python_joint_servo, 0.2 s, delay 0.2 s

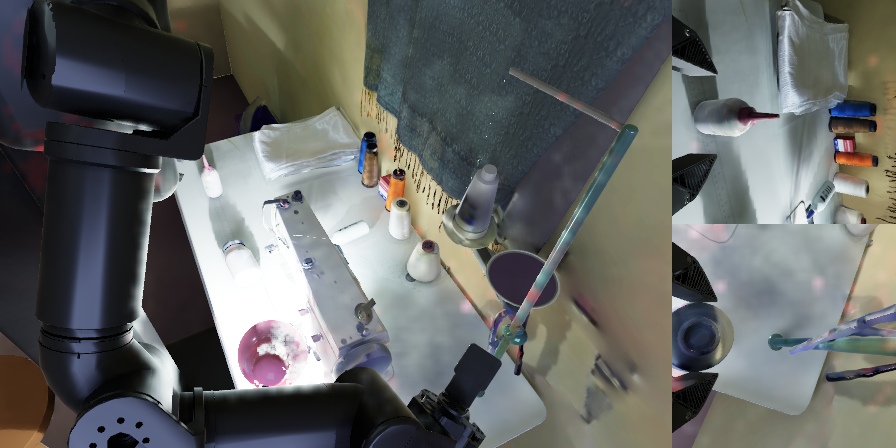R joints 24 -33 -18 -94 -2 30 45, 316 -468 107, 47 22 -85, 41 -91 0, 63. L joints 50 17 6 -53 22 -60 -30, 32 359 94, 83 -22 -52, -26 -97 0, 71. Camera 25 -638 910, 27 60 -75, 91 -41 0
right.servo_j([0.412, -0.580, -0.322, -1.633, -0.037, 0.516, 0.779])
right.gripper.move(0.063)
left.servo_j([0.867, 0.303, 0.111, -0.932, 0.386, -1.047, -0.530])
left.gripper.move(0.071)

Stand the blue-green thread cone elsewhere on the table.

right.servo_j([0.412, -0.565, -0.301, -1.569, -0.026, 0.443, 0.765])
right.gripper.move(0.022)
left.servo_j([0.759, 0.305, 0.075, -0.772, 0.396, -1.098, -0.556])
left.gripper.move(0.070)
